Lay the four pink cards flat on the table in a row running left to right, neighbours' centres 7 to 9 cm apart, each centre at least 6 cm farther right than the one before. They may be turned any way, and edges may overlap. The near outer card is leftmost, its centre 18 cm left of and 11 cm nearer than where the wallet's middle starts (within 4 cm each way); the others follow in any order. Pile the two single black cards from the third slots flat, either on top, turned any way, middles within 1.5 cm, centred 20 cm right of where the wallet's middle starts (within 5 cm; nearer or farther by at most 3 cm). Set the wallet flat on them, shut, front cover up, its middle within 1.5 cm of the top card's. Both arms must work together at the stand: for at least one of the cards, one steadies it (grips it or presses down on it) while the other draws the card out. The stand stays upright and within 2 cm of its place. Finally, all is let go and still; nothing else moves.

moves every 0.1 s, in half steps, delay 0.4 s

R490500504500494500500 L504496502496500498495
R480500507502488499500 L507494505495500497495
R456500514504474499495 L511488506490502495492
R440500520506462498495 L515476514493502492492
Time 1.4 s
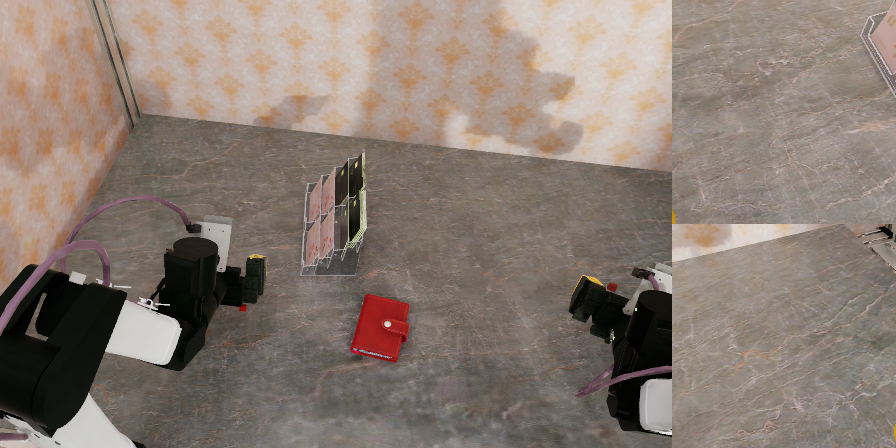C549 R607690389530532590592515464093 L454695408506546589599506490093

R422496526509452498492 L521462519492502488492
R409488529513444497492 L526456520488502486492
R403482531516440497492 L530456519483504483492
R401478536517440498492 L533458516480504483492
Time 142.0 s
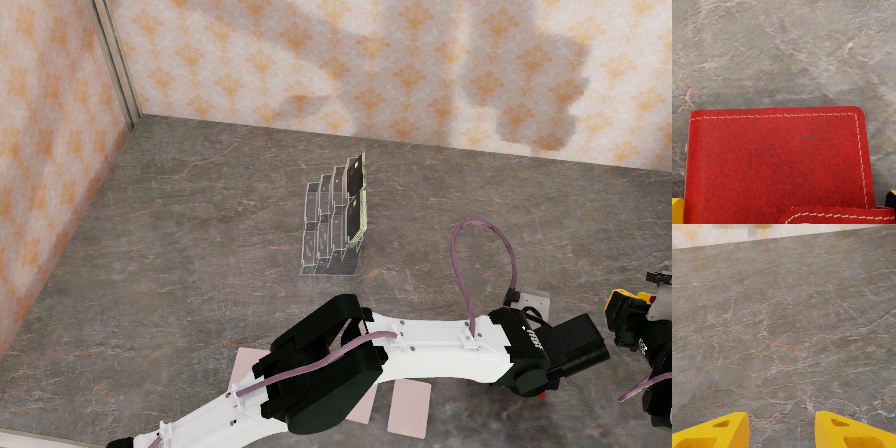C549 R608690388503532595598516491027 L565711376514578562597502475081

hold
L502498499500502500514
L502498499500502500511
L502498499500502500508
hold
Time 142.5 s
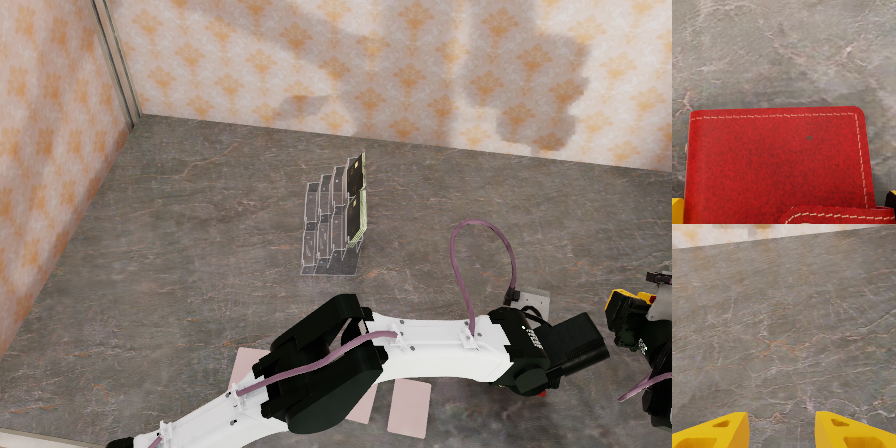C549 R608690388503532595598516491027 L565711377515577562597502475081

hold
hold
L499492498
L499486498
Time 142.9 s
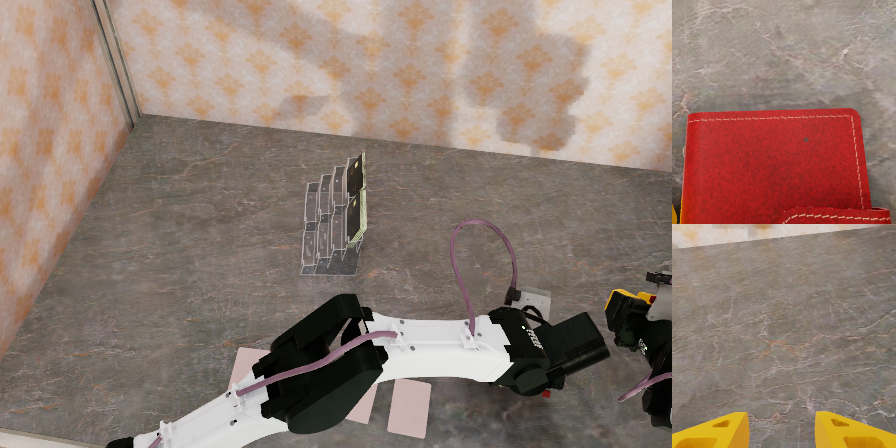C549 R608690388503532595598516491027 L566711377515577562597502474092

L499468498
L499450498
L492416494
L481390490
L456364480
L438334472
L414320458
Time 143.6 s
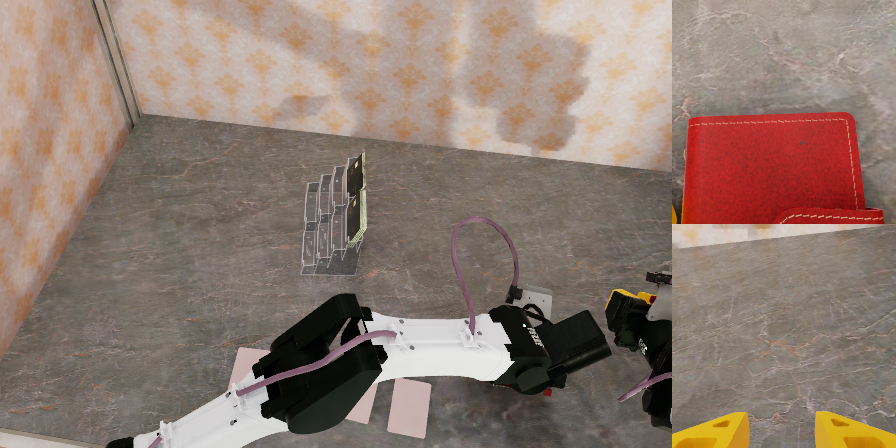C549 R608690388503532595598516491027 L567709377516577562597501474092

L389336448
L372382439
L374418434
L396450442
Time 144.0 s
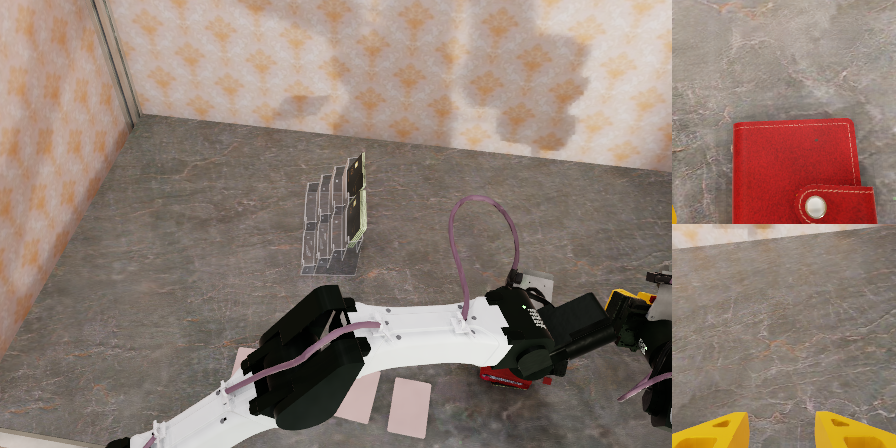C549 R608690388503532595598516491027 L561693375515577562597502474092

L421462455
L452468473502496496500
L473470484502494496500
L484468490502494493500
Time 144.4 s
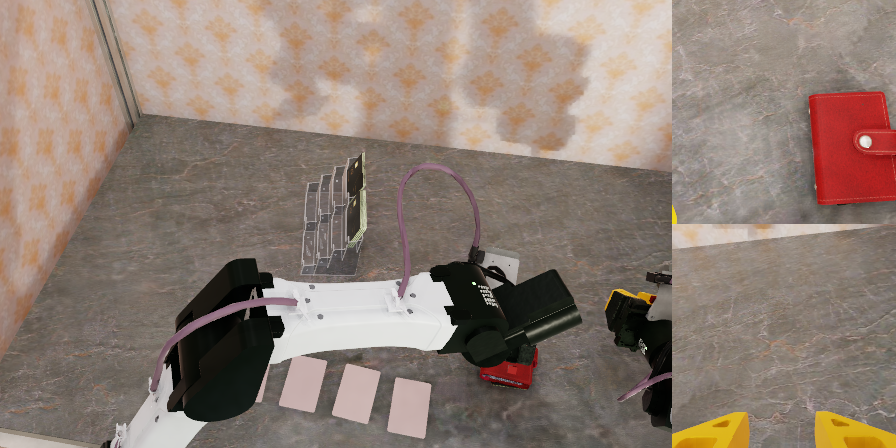C549 R608690388503532595598516491027 L542679367515578561596504472092

L486468491502496493500
L486468491503496495500
L486468491503496495500
L485472492
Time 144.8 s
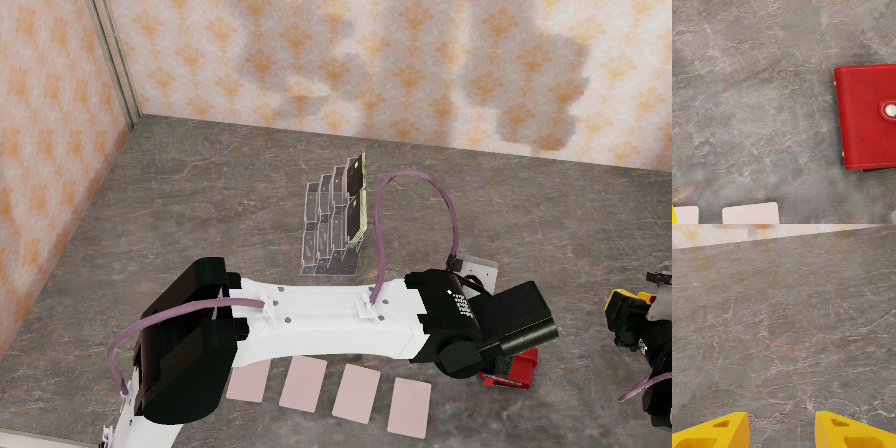C549 R608690388503532595598516491027 L538679365514579560596504473092

L486480493
L487492498
L492506499
L494510500
